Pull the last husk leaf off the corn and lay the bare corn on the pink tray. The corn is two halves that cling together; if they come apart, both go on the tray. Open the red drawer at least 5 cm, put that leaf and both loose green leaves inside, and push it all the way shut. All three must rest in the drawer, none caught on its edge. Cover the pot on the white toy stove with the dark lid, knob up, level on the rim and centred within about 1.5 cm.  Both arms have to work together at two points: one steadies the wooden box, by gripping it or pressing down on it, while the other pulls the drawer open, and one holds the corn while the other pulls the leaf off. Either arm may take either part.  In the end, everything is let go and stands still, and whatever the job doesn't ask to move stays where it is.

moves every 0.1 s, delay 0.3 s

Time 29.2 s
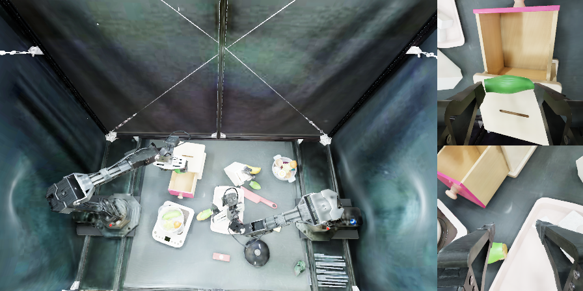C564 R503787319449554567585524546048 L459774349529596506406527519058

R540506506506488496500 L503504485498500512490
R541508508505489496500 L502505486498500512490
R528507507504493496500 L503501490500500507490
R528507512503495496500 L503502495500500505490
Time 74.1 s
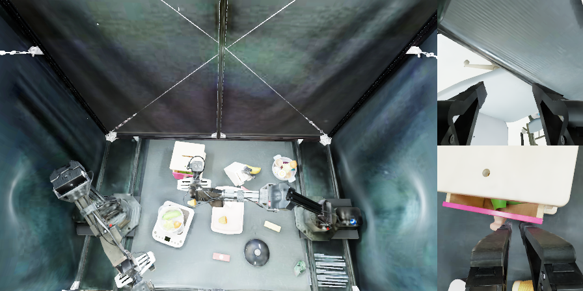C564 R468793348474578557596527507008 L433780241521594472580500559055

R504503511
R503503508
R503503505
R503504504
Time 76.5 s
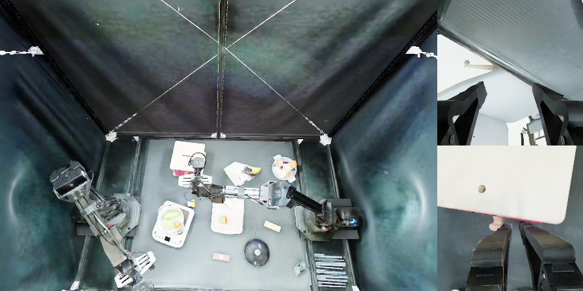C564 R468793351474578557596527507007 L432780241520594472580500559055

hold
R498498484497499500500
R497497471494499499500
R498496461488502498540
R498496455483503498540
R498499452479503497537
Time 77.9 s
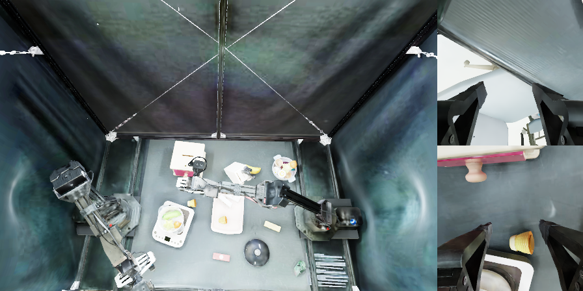C564 R471794333489598516597514482056 L432780241520594472580500559055

R496503472496495500500
R496502473497496500500
R496502473497496500500
R495502471498495500500
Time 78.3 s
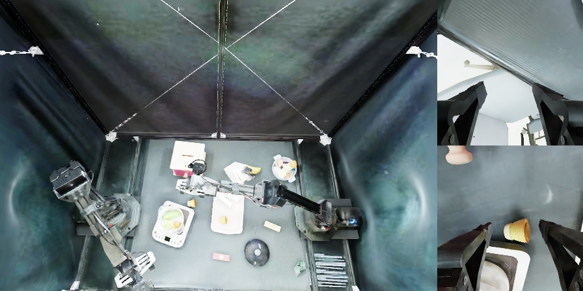C564 R471796329491599507598510482056 L432780241520594472580500559055

R496502472498495499500
R495501472498495500500
R496499475498495500500
R496498478498496501500
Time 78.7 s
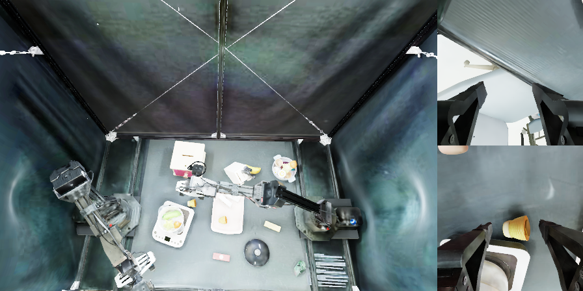C564 R471798327491599506598509482056 L432780241520594472580500559055

R497497480499496501500
R497499481499497500500
R498497481499497500500
R498498483499497500500
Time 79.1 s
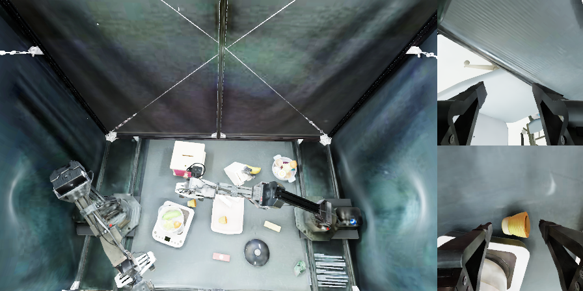C564 R471798325492600505598509483056 L432780241520594472580500559055

R498500490
R499499496
hold
hold
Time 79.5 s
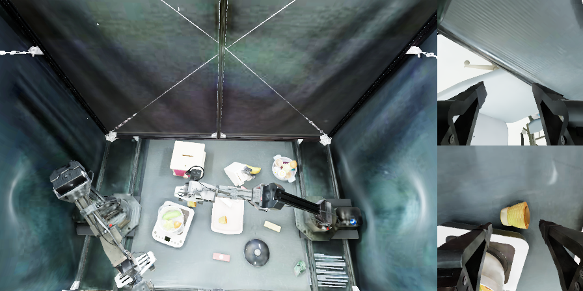C564 R470798320492600504599508486056 L432780241520594472580500559055

hold
R500508500500497501500
R500517499500495500500
R501515497500495500500
R501514498500497499500
R502516498
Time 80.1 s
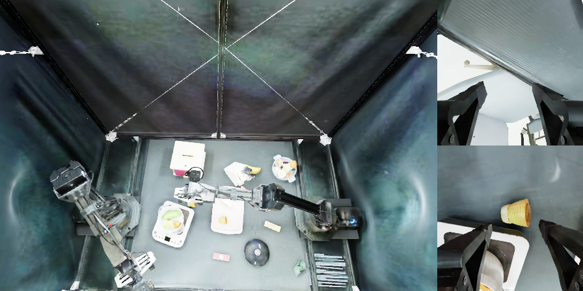C564 R470800320491600504599509490056 L432780241520594472580500559055

R502517498500498498500
R502514498
R502514498
R501512498
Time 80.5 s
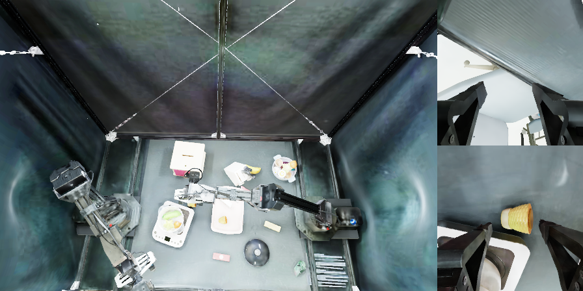C564 R469803320491600503599510492056 L432780241520594472580500559055

R501513498499500498500
R501513498
R500509497
R499504499
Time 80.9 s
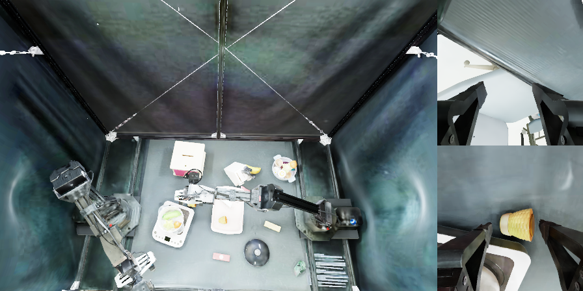C564 R469807320492600503599508493056 L432780241520594472580500559055

hold
hold
R500502499
R501502499
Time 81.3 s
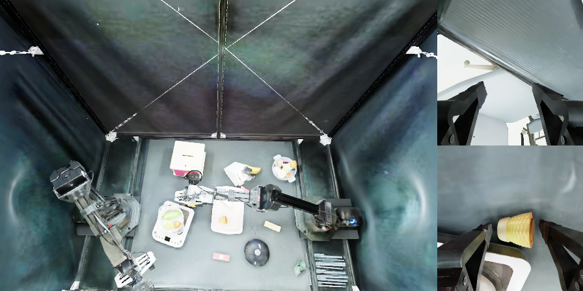C564 R469809319493600503599507493056 L432780241520594472580500559055

R500502499
R500502499
hold
R501502499
hold
R500501499500500500460
R500500500500500500460
R501499500500500499460
R501499501501500499462
R501499500500500500462
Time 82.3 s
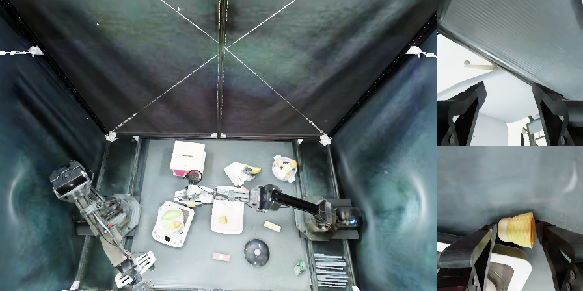C564 R469809319493600503599508493040 L432780241520594472580500559055

R500499500500500500462
hold
hold
R502484502502499502490
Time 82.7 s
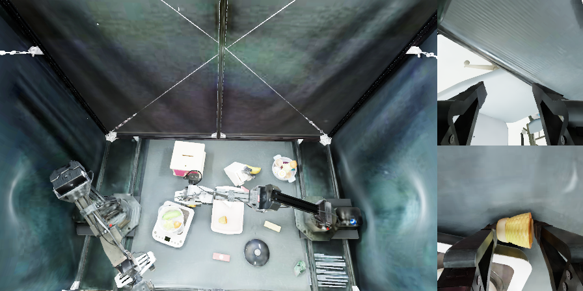C564 R469809319493600503599507493040 L432780241520594472580500559055

R503470503503498504490
R514458500507494504490
R522449495510491505490
R531458488512487505490
R535469486512485504490
R529481488509488503490
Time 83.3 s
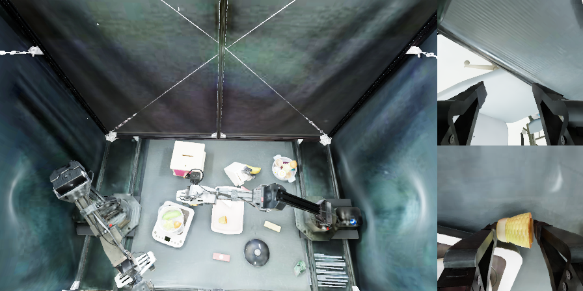C564 R474801320491599508600509498040 L432780241520594472580500559055

R530483490509487503490
R534485491510485503490
R528485492509487503490
R529486490508486504490
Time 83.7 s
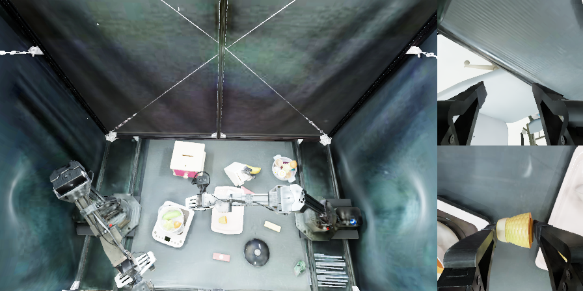C564 R485794315486597518598511516040 L432780241520594472580500559055

R533486490509483504490
R525488492507487504490
R527489490507486504490
R532490490508483505490
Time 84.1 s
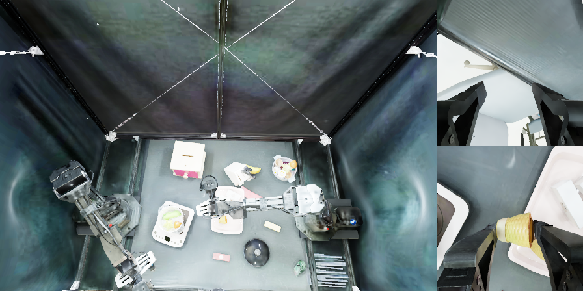C564 R495791311479595525593512534040 L432780241520594472580500559055

R524491492506487504490
R525492491506485505490
R531493490507482506490
R536492488507479507490
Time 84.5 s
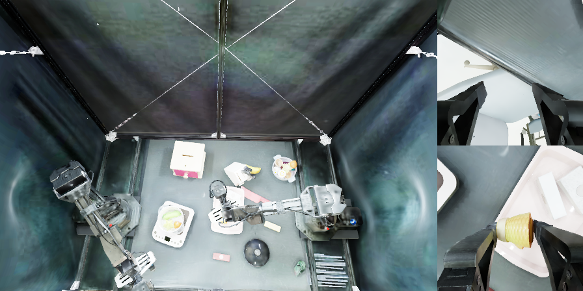C564 R504787307470591527585513550040 L432780241520594472580500559055

R536494486507478507490
R528510489506482502490
R521525493506486497490
R513536498505490493490
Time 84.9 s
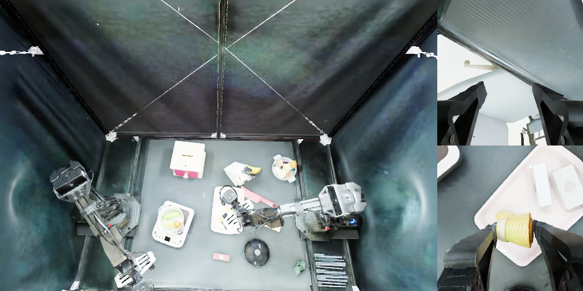C564 R515784303457586526571515569040 L432780241520594472580500559055

R507539500504493492490
R504533500503496492490
R504530501502497492490
R504526501502498493490
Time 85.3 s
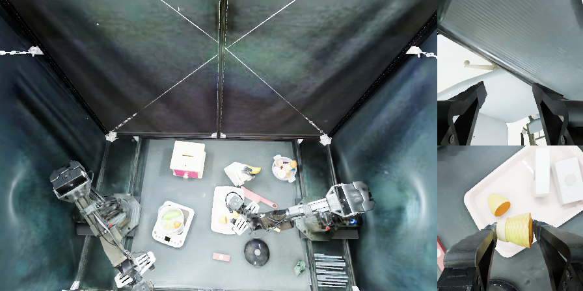C564 R520791301456586524561509579040 L432780241520594472580500559055

R502523501501498495490
R501519501501499496490
R501514502501500497490
R501512502501500497490
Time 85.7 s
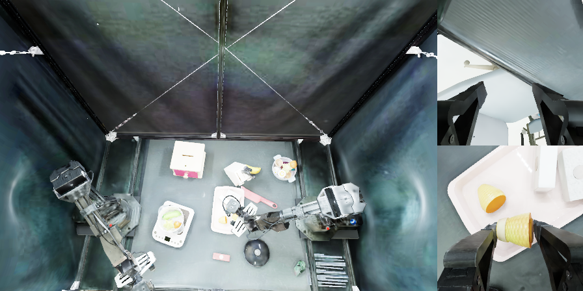C564 R521799301461589525559503581040 L432780241520594472580500559055

R500512501501500497490
R500512501501500497490
R499512501
R499512501501500497490
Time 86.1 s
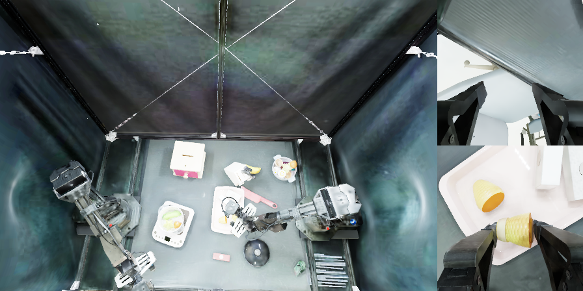C564 R521803301464590525558501581040 L432780241520594472580500559055

R499509501
R499506501
R499504501
R499504501
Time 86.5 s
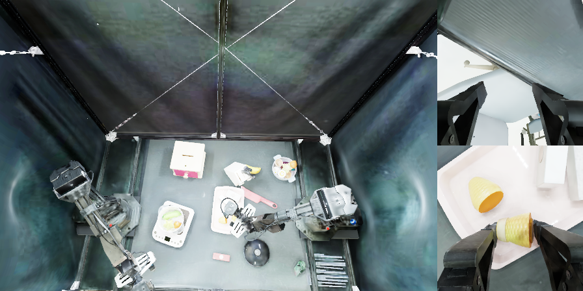C564 R521805301466590526558499581040 L432780241520594472580500559055

R500504501
R500504501
R500503501
hold
hold
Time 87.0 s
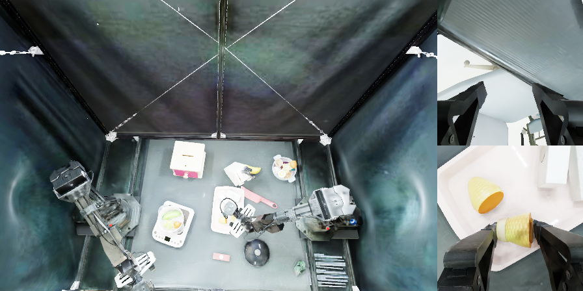C564 R521806301466591526558498581040 L432780241520594472580500559055

hold
hold
hold
R500500500500501500514
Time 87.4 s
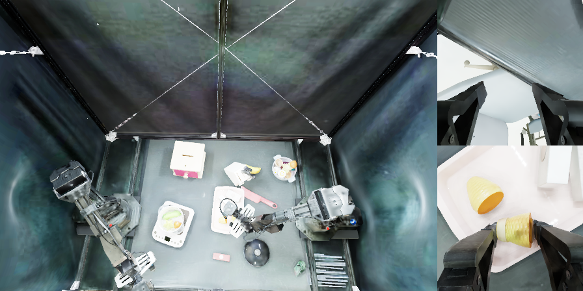C564 R521807301467591526558498581039 L432780241520594472580500559055

R500500500500501500512
R500499500499500500510
hold
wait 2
R502485499500500504500
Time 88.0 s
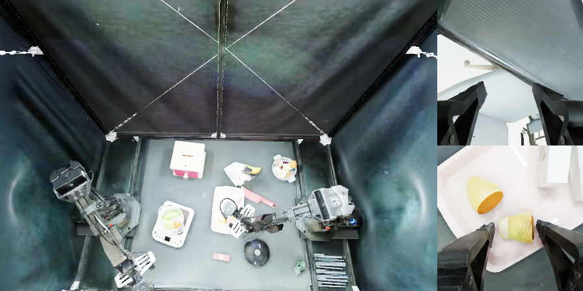C564 R521807301467591526558498581050 L432780241520594472580500559055

R505471496499500507500
R515459486498500510500
R524457475498499510500
R528473466500497506500
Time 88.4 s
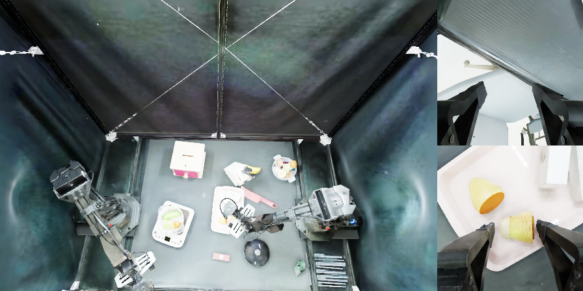C564 R521802301464590525559501581050 L432780241520594472580500559055

R530490464502497501500
R530501465502497498500
R522503477502497498500
R522503477503497499500
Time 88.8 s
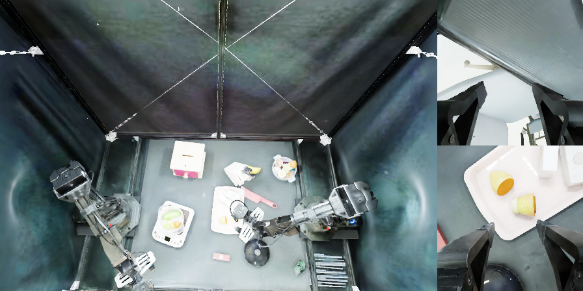C564 R527791291455586524558508581050 L432780241520594472580500559055

R525504474504497499500
R529504467504495499500
R521503477503496499500
R520503480503496500500
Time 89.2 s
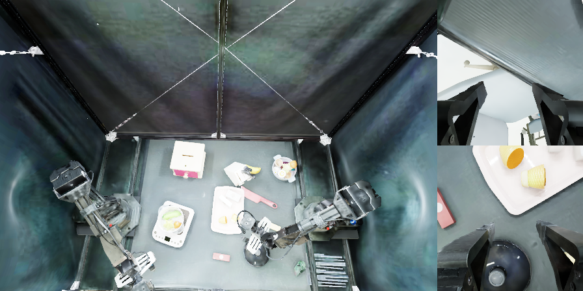C564 R534791282455586525557506582050 L432780241520594472580500559055

R520503482504497501500
R521503479504496501500
R518504482504496500500
R515505488504497500500
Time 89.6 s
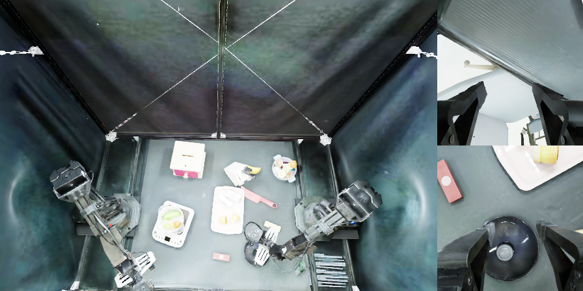C564 R540791272453585525554505584050 L432780241520594472580500559055

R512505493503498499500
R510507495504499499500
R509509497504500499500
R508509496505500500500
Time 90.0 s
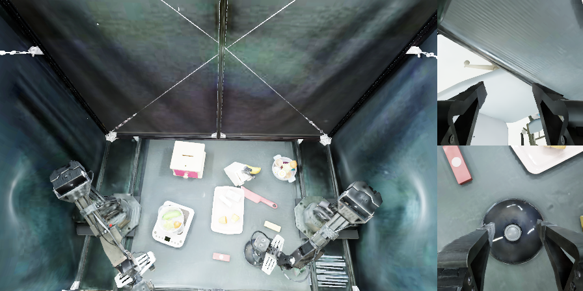C564 R544791266450583524550505586050 L432780241520594472580500559055

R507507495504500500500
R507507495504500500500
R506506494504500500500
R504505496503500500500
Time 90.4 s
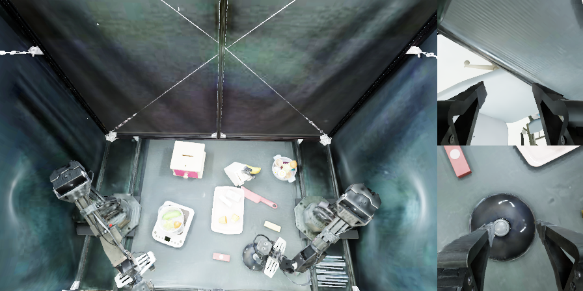C564 R546793265451583528551502586050 L432780241520594472580500559055

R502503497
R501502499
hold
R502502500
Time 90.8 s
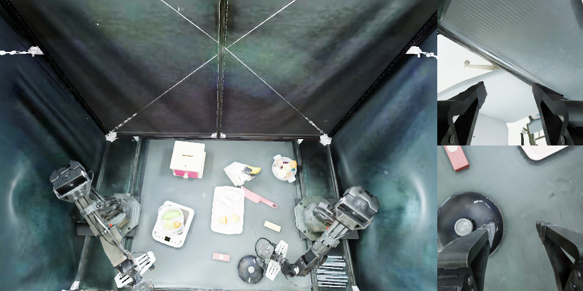C564 R548794263451582529552500586050 L432780241520594472580500559055

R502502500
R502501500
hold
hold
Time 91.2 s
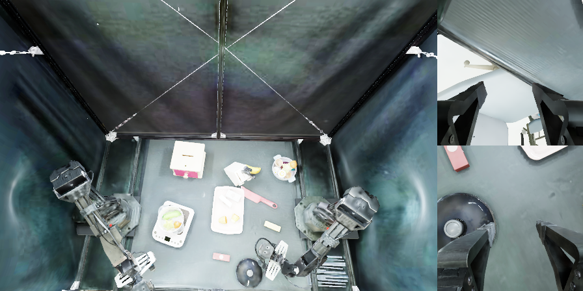C564 R548794263451582530552500586050 L432780241520594472580500559055

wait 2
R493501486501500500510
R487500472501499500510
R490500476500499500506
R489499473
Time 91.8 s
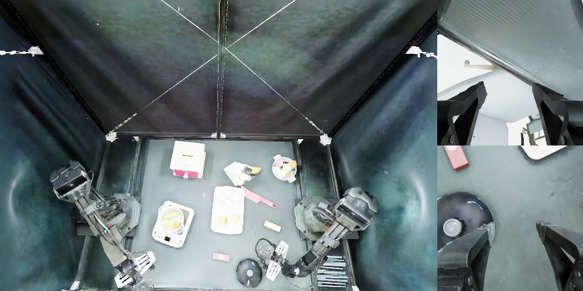C564 R548795263451582531552499586051 L432780241520594472580500559055

R486499469
R486499468
R487501470
R486503474
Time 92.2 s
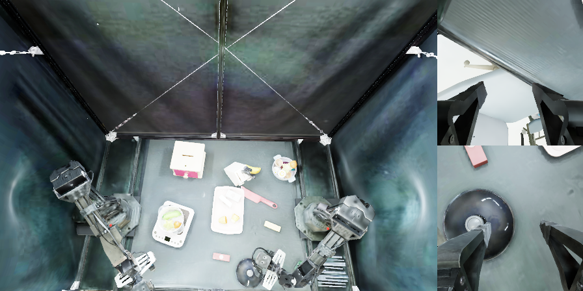C564 R543795252451581531552499586059 L432780241520594472580500559055

R489503481
R491505491
R492508498
R492509500
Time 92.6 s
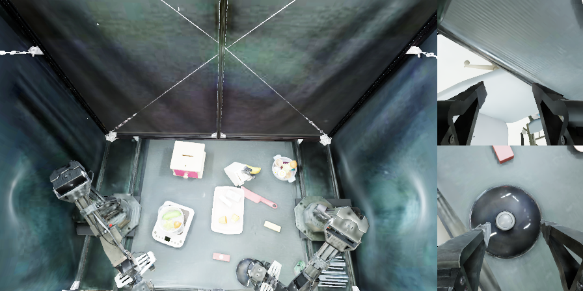C564 R538797244451581531552498586059 L432780241520594472580500559055

R492505501
R494504502
R496504501
R497506501
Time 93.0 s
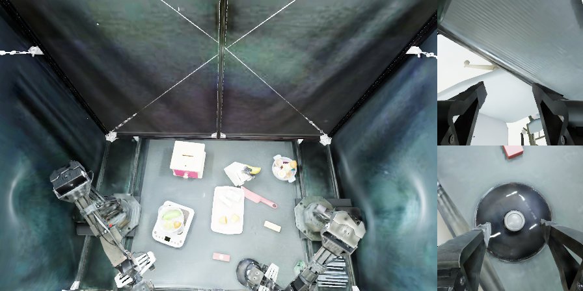C564 R537801243451582531550497587059 L432780241520594472580500559055

R497507502
R497507503
R498504504
R499502505
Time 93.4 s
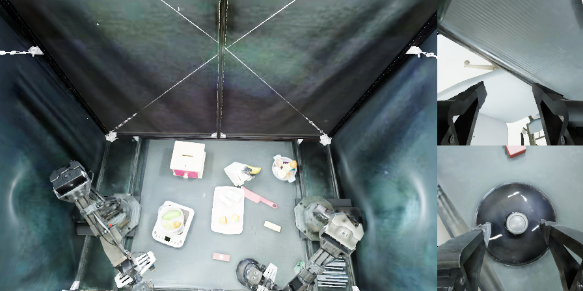C564 R536803242451581530550498586059 L432780241520594472580500559055

R499500505
R499499504
R499500505
R499499505
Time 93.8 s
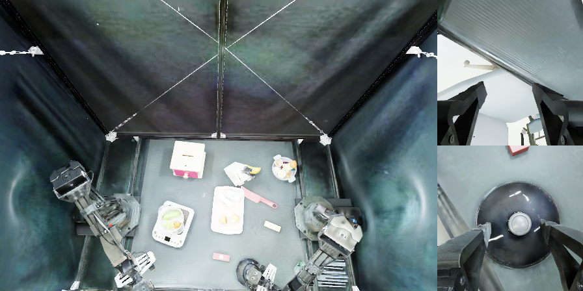C564 R536804242450581530550499586059 L432780241520594472580500559055

R500499504
R500499502
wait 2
R500498500
hold
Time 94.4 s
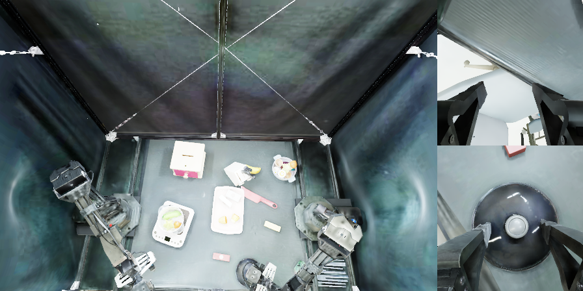C564 R536805243451582531551498586059 L432780241520594472580500559055

R500498499
R499498499
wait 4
R499500500500501500460
R499500500500500500460
R500500500499501500460
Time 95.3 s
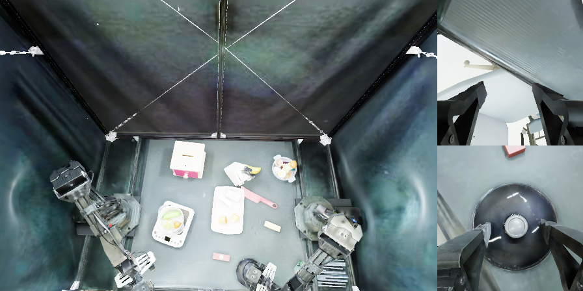C564 R536804243451582531551498586059 L432780241520594472580500559055

R500500499500500500474
R500500499500500500475
R500500499500500500475
R500500499500500500475
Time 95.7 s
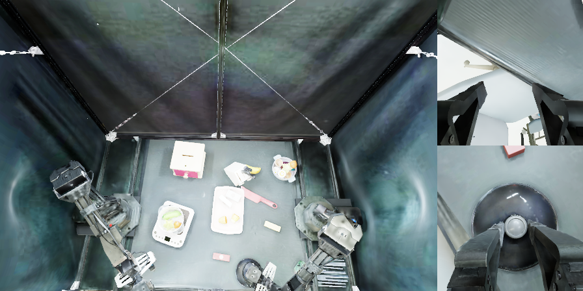C564 R536804243451582531551498586027 L432780241520594472580500559055

R500485499497499502490
R499471500494499503490
R488460509494499502490
R477460519495499500490
R469470526497500498490
R465478525498500497490
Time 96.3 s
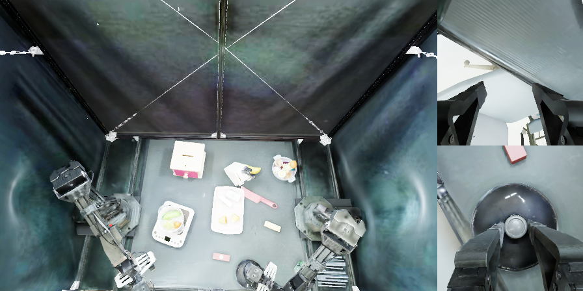C564 R535798243449582526550504586027 L432780241520594472580500559055

R466485522499499496490
R476489513
R476490512
R472490513499497499490
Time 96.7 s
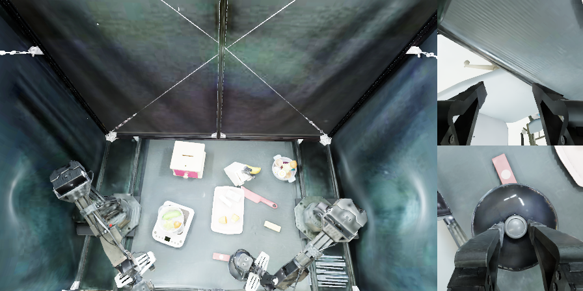C564 R524788253452584524550503586027 L432780241520594472580500559055

R467489518499497498490
R475493516
R475494515500498498490
R472494514500495498490
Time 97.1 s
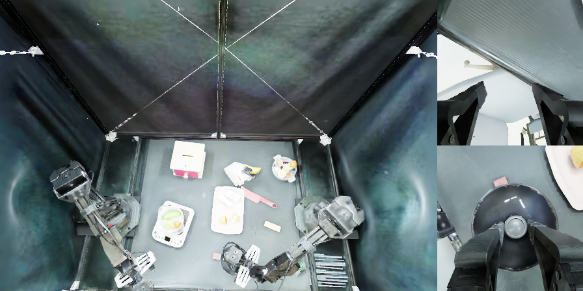C564 R515783259454586523548503587027 L432780241520594472580500559055

R467492519500495498490
R474494516
R474494514499497500490
R471492513499495500490
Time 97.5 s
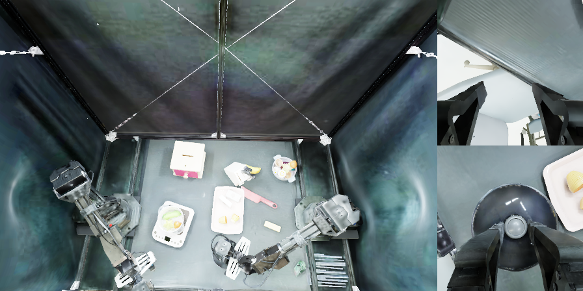C564 R506780265455587521545502589027 L432780241520594472580500559055

R466491518500494501490
R473493516499497501490
R473494515500496501490
R470492515500494501490
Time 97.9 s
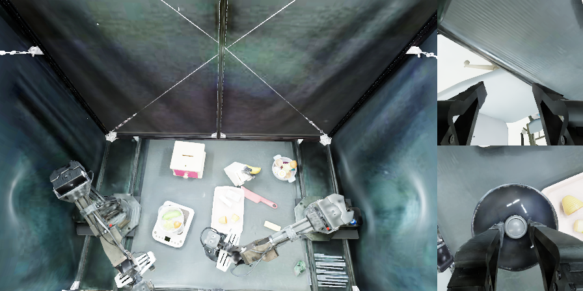C564 R498777271455587519541502591027 L432780241520594472580500559055

R465490518500492502490
R474493516499495502490
R473495517500496503490
R468494516501494503490
